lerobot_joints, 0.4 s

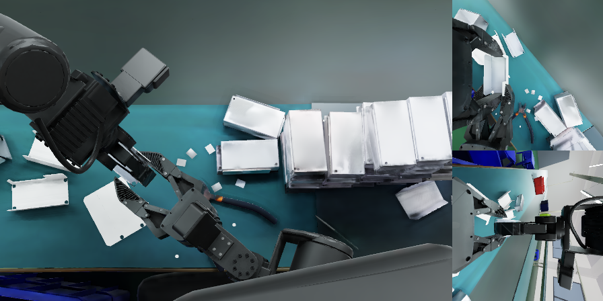R joints 5 -19 60 -108 -6 10 -18, 304 166 96, 69 68 -26, 70 -71 0, 48. L joints -105 41 -130 -112 124 51 32, 325 187 82, 0 0 -100, -71 -71 1, 98. Camera 148 35 836, 22 -2 -97, -11 -99 0
{"right_j1.pos": 4.7, "right_j2.pos": -19.5, "right_j3.pos": 59.7, "right_j4.pos": -107.8, "right_j5.pos": -6.5, "right_j6.pos": 9.9, "right_j7.pos": -18.1, "right_grip.pos": 45, "left_j1.pos": -105.2, "left_j2.pos": 41.3, "left_j3.pos": -130.2, "left_j4.pos": -112.1, "left_j5.pos": 123.9, "left_j6.pos": 50.7, "left_j7.pos": 32.2, "left_grip.pos": 91}

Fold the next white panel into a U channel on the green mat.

{"right_j1.pos": 4.1, "right_j2.pos": -19.9, "right_j3.pos": 60.2, "right_j4.pos": -108.0, "right_j5.pos": -6.9, "right_j6.pos": 10.2, "right_j7.pos": -18.3, "right_grip.pos": 41, "left_j1.pos": -105.2, "left_j2.pos": 41.3, "left_j3.pos": -130.2, "left_j4.pos": -112.1, "left_j5.pos": 123.9, "left_j6.pos": 50.7, "left_j7.pos": 32.2, "left_grip.pos": 81}
